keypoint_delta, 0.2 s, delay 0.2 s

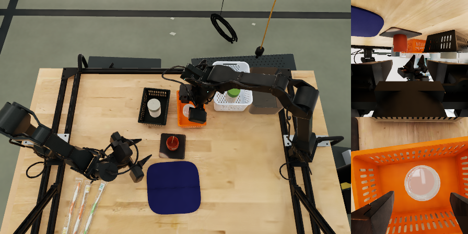R 63 946 448, -29 96 4, 11 0 99, 56. L -119 942 274, 78 34 52, -55 0 83, 67. Camera 1023, 0 92 39, 100 1 0

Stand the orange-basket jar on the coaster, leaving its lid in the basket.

R538461483499500496500500505 L500500500498500504503500496
